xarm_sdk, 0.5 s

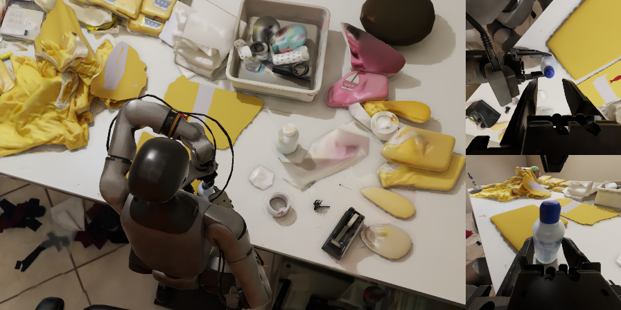R 159 -33 52, 64 72 -26, 74 -67 0, 43. L 159 -32 141, 0 1 -100, 65 76 1, 37. Camera -420 -282 1559, 42 13 -90, 29 -96 0
right.set_servo_cartesian([159.3, -33.3, 51.8, -179.9, -74.7, 48.0])
right.set_gripper_position(446)
left.set_servo_cartesian([159.3, -31.6, 141.0, 179.7, -0.4, 139.4])
left.set_gripper_position(388)

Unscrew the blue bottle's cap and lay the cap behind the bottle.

right.set_servo_cartesian([159.2, -33.2, 51.7, -179.8, -74.7, 47.9])
right.set_gripper_position(290)
left.set_servo_cartesian([163.1, -31.6, 116.5, 179.7, -0.7, 139.4])
left.set_gripper_position(381)
